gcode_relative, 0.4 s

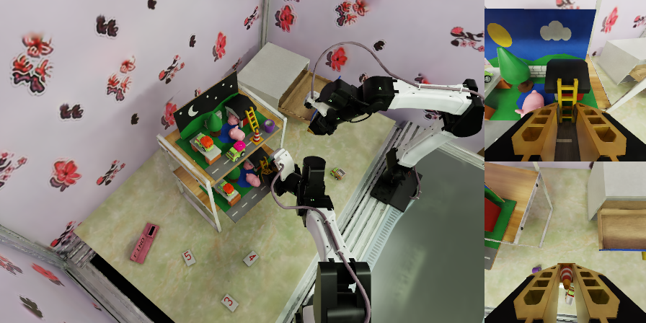R 301 -186 225, 55 5 -84, 9 -100 0, 15. L 336 20 196, 91 -16 -39, -17 -99 1, 21. Camera 119 448 1024, 31 -42 -86, -81 -59 0

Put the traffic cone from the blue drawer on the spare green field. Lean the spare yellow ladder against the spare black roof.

T1 G91 G1 X0.0 Y0.0 Z0.0 A0.0 B0.0 C0.0 S0.4
T2 G91 G1 X0.1 Y-0.2 Z0.6 A0.0 B0.0 C0.0 S11.8
